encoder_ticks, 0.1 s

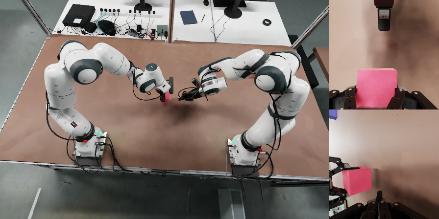R joints 29 18 16 -140 112 146 -64, 308 -84 71, -3 77 -64, 1 -64 -77, 0. L joints -38 23 -18 -130 -3 164 38, 316 31 67, -1 -25 -97, -100 -2 1, 57. Camera -315 26 1154, 44 0 -90, 5 -100 2
2378,2256,2228,457,3327,3709,1315,0,1614,2312,1843,567,2009,3913,2480,57

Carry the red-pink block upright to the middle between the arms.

2408,2333,2230,529,3383,3738,1270,0,1610,2302,1842,547,2010,3933,2475,17
